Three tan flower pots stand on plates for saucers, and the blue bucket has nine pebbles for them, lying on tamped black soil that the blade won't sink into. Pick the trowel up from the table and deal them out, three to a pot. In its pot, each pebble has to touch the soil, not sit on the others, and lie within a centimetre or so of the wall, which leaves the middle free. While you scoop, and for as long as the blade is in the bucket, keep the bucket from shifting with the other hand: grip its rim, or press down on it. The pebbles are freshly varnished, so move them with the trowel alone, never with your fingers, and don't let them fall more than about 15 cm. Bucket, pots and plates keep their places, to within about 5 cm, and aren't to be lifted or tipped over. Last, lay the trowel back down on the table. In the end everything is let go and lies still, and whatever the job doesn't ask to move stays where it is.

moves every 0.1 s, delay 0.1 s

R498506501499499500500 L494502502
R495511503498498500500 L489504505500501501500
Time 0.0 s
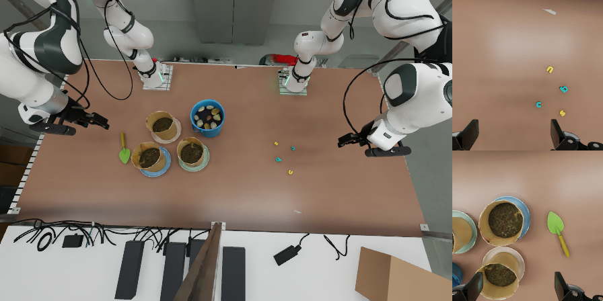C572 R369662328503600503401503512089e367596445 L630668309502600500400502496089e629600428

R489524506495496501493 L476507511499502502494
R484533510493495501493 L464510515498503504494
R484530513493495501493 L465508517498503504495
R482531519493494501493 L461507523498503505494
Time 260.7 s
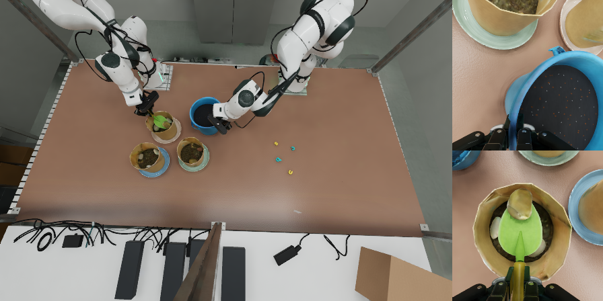C572 R392719377503600493452495413017e322606468 L489724364463592515433463564011e597612421

R501508498512505507490 L505505501
R500507498511505506490 L505505501
R501507499511505505490 L505505501
R501506500512506503490 L505505501
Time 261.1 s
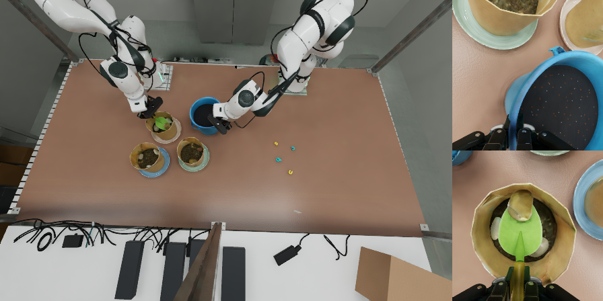C572 R394720375496600503448500414017e331601460 L489724364463592515433463564011e597612421

R502505500512507501490 L505505501
R501503502514509498490 L505505501
R501502503515511496490 L505505501
R501501504517512494490 L505505501
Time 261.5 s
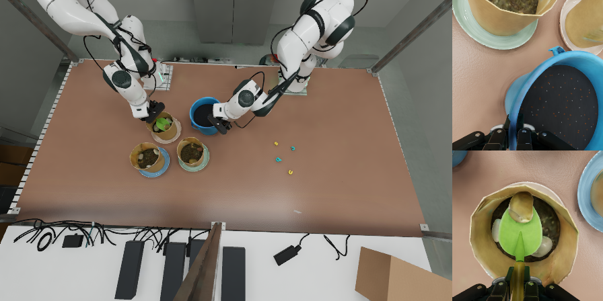C572 R396722375495599513441507420017e338600454 L489724364463592515433463564011e597612421

R500500505518513492490e501505480 L505505501
R500500507518513491490e497507480 L505505501
R500500508518513491490 L505505501
R500499511517512491490 L505505501
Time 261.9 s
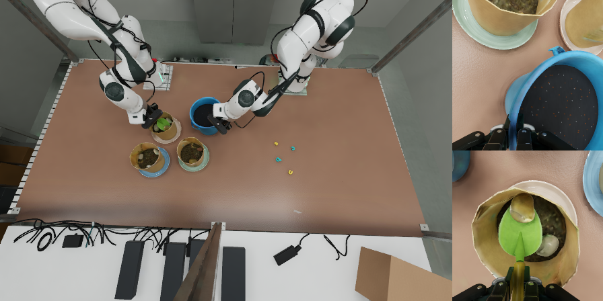C572 R397721375503597526431520431017e341600449 L489724364463592515433463564011e597612421

R500498514516510492490 L505505501
R500496518513507494490 L505505501
R500495522511504496490 L505505501
R498492525507501498490 L505505501
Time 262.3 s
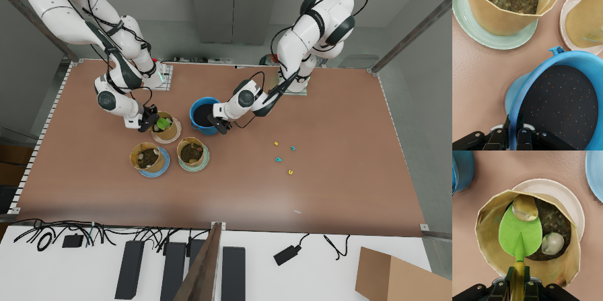C572 R397720375510594534426529440017e341601446 L489724364463592515433463564011e597612421

R495490527505498499490 L505505501
R489486528501495499490 L505505501
R482486529498493500490 L505505501
R474486529495490500490 L505505501
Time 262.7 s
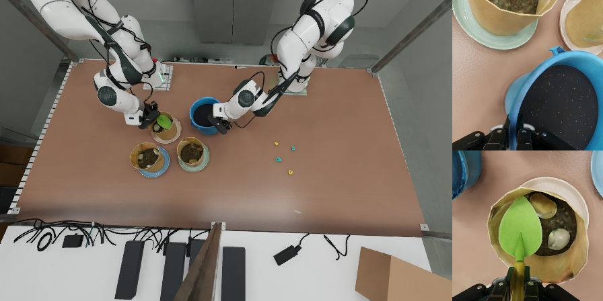C572 R398716377507594533427527438017e341600449 L489724364463592515433463564011e597612421

R472485529493489499490 L505505501
R476481531492490497490 L505505501
R480477534491491495490 L505505501
R487474541491495494490 L505505501
